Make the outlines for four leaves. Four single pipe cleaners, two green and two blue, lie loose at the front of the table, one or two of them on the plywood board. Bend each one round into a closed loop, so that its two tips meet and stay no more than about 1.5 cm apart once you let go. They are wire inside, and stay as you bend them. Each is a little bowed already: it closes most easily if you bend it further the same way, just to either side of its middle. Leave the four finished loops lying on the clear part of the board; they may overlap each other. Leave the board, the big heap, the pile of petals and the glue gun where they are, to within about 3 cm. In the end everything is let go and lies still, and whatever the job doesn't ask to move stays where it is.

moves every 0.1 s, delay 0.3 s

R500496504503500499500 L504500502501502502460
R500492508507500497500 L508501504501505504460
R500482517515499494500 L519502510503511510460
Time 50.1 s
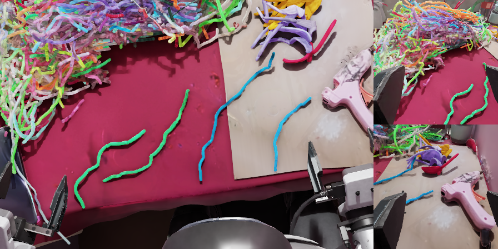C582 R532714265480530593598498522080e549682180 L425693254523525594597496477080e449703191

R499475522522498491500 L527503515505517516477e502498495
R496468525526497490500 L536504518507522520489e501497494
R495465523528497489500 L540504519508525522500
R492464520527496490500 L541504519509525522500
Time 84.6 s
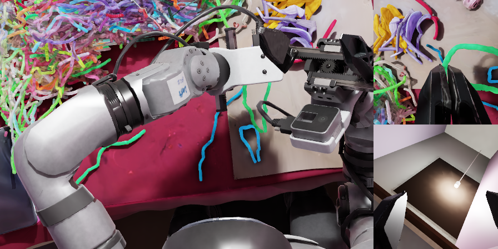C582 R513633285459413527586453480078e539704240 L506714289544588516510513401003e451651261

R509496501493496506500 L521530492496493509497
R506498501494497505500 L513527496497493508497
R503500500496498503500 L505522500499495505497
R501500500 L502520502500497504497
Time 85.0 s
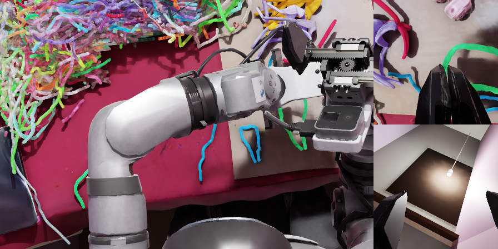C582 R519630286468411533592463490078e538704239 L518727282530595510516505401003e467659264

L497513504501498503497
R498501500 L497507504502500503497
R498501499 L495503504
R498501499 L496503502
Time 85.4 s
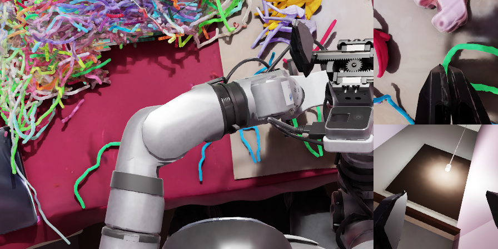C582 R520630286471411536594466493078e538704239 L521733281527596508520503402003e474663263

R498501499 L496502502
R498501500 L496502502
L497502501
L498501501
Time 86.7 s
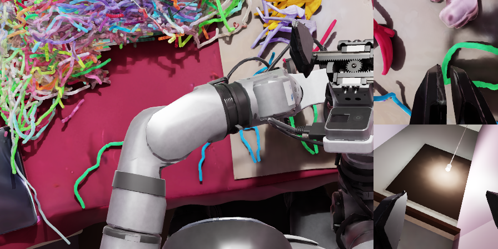C582 R520630286470412536594466492078e538704238 L518731284523597512521507402021e473661263

L448479497489487510500
L448491493486483512500e482497500
L450500492486481513500e488505501
L465512489487481513500
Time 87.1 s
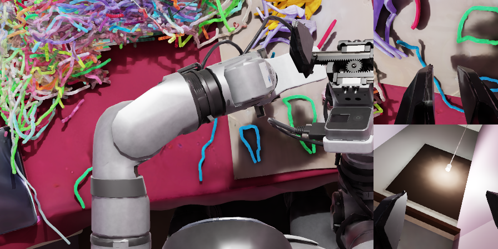C582 R520630286470412536594466492078e538704238 L504721286515599507532502405023e466655264

L475517490489481513500
L489522487491484510500
L494522489493487507500
L499519492495492504500
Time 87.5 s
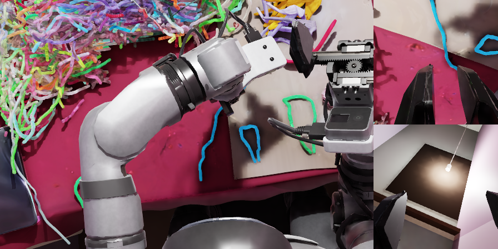C582 R520630286470412536594466492078e538704238 L491723283500600495549496413023e464656264

L500516495497495503500
L498509499499497502500
L498504500
L498501500
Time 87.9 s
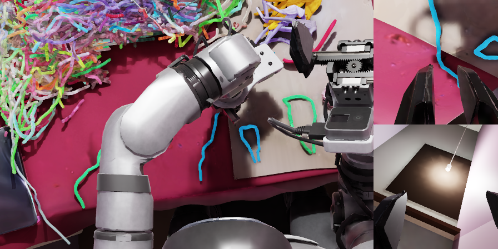C582 R520630286470412536594466492078e538704238 L490731279493599487560494420023e469662264

hold
hold
hold
hold
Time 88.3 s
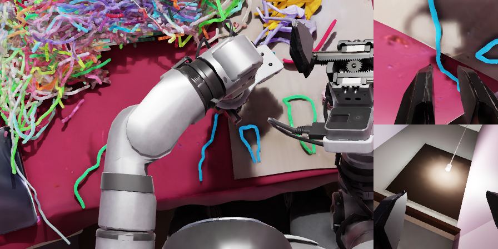C582 R520630286470412536594466492078e538704238 L490732279492599487561495421023e470663264

hold
hold
L499502501
L499504501
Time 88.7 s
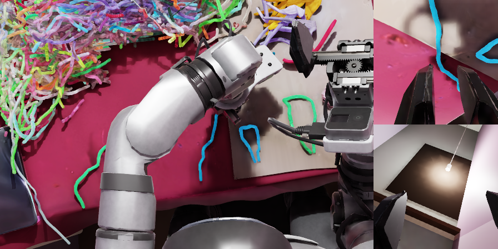C582 R520630286470412536594466492078e538704238 L490732279492599486561494421023e470663264

L498505502
L499505502
L499505502
L499505502
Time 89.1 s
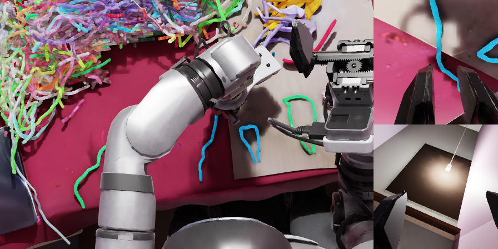C582 R520630286470412536594466492078e538704238 L489733279492599486561494421023e469664264

L498505503
L499504503
L499505502
L500505502
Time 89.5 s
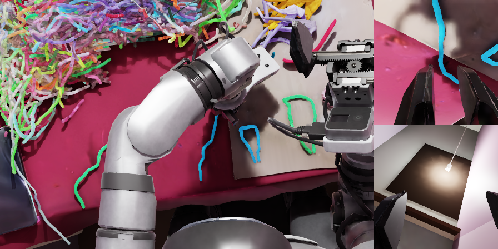C582 R520630286470412536594466492078e538704238 L489735279492599486561494421023e470665264

L499506502
L499504502
L500504502
L500504502
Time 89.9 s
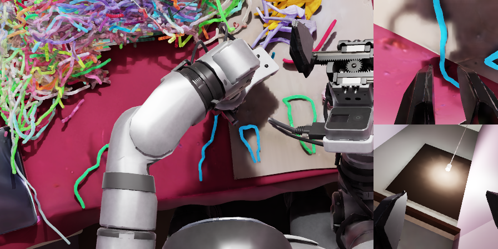C582 R520630286470412536594466492078e538704238 L489736279492599486561494421023e470666264

L500505501
L499505502
L500500500
hold
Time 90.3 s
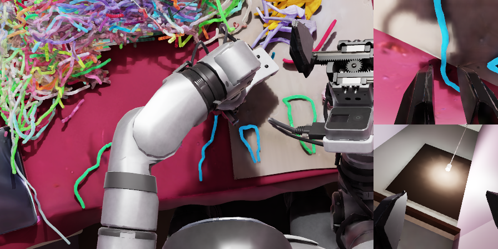C582 R520630286470412536594466492078e538704238 L489737279492599485561493421023e470667264

L501500499
L500498500
hold
L501499500500500499476
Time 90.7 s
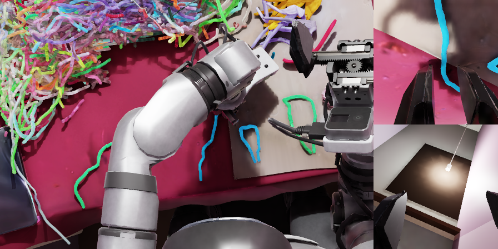C582 R520630286470412536594466492078e538704238 L489737279492599486561494421023e470667264

L501499500500500499476
L500499501500500500489
hold
hold
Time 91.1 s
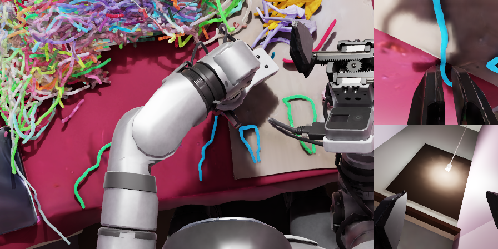C582 R520630286470412536594466492078e538704238 L488737279492599486562494422003e470667264

L500499502
hold
hold
hold
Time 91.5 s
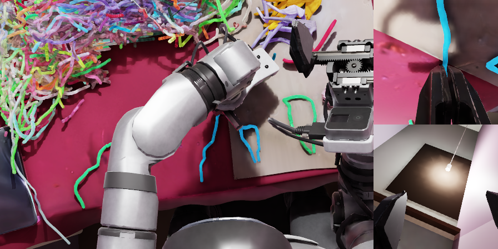C582 R520630286470412536594466492078e538704238 L489737279493599486561493421003e470667264

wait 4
R498501501 L498488502501501499498
R497502502500499498500 L496475504502501497498
R492505506499497495500 L492459506503503493498
R488508509499496493500 L493452505503505489498
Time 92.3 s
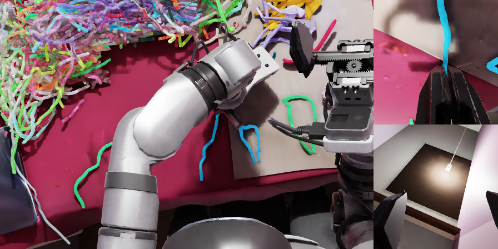C582 R520630286470412536594466492079e538704239 L488736280492599487561494421003e468664264

R483513512498494492500 L490445508505508486498
R479517514497493490500 L488443511507510483498
R477521514495493489500 L488444513509511482498
R477522514495493489500 L489448513509511482498
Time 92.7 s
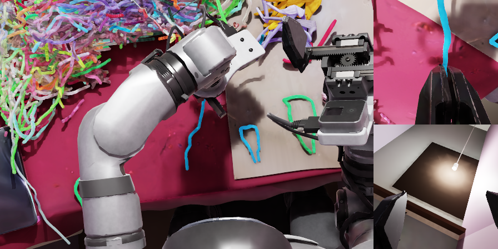C582 R517633289464414537591459495079e540704239 L483722284499600492560494420003e460655264

R474527513493492489500 L490447514510512481498
R471532514492491488500 L488446516511512481498
R466542513490490487500 L490442517514513478498
R461550513487490486500 L492439518515514475498e475501481
